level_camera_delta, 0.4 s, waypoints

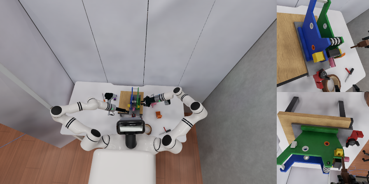R 41 1148 531, -76 64 6, 1 11 -99, 16. L -96 1162 459, 63 77 12, 76 -57 -33, 29. Camera 1465, 0 88 48, 100 0 0

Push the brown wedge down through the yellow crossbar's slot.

R472517503489510505484 L500500500500500500501
